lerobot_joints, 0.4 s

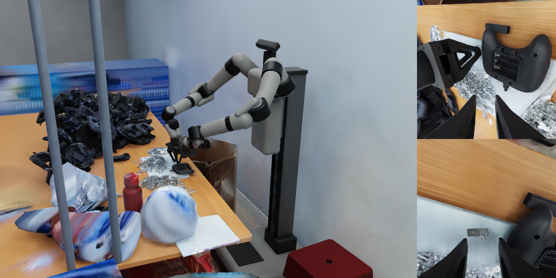R joints -37 30 -44 -84 -77 -74 -53, 427 -125 26, 0 1 -100, -32 95 1, 31. L joints -51 38 -66 -83 -54 -47 -11, 427 2 111, 1 -70 -71, 1 71 -70, 19. Camera 933 1689 832, -33 -88 -34, -94 35 0
{"right_j1.pos": -37.3, "right_j2.pos": 30.3, "right_j3.pos": -44.2, "right_j4.pos": -83.8, "right_j5.pos": -77.3, "right_j6.pos": -74.2, "right_j7.pos": -53.2, "right_grip.pos": 34, "left_j1.pos": -51.3, "left_j2.pos": 37.5, "left_j3.pos": -65.5, "left_j4.pos": -82.9, "left_j5.pos": -54.0, "left_j6.pos": -46.8, "left_j7.pos": -11.1, "left_grip.pos": 21}

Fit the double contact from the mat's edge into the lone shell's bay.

{"right_j1.pos": -37.3, "right_j2.pos": 30.3, "right_j3.pos": -44.2, "right_j4.pos": -83.6, "right_j5.pos": -77.7, "right_j6.pos": -74.2, "right_j7.pos": -53.2, "right_grip.pos": 36, "left_j1.pos": -51.3, "left_j2.pos": 37.5, "left_j3.pos": -65.5, "left_j4.pos": -82.9, "left_j5.pos": -54.0, "left_j6.pos": -46.8, "left_j7.pos": -11.1, "left_grip.pos": 22}
